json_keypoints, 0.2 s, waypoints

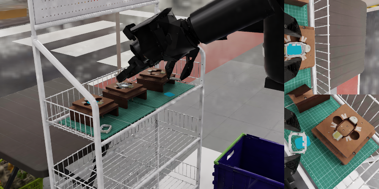R 515 -215 105, 31 13 -94, -60 -74 -30, 50. L 641 -34 131, 72 -17 -68, -14 -99 10, 46. Camera -200 1057 624, 53 -76 -38, -82 -57 0
{"right": {"points": [477.7, -230.7, 218.2, 536.3, -188.7, 116.0, 494.3, -240.9, 94.7]}, "left": {"points": [554.8, -14.0, 211.9, 636.2, -67.1, 134.1, 645.3, -1.8, 127.3]}}

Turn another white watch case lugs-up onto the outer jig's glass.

{"right": {"points": [482.0, -202.3, 240.4, 533.8, -148.2, 142.6, 501.4, -187.2, 119.7]}, "left": {"points": [520.3, 27.9, 210.4, 602.5, -50.0, 158.7, 620.1, 11.1, 137.8]}}
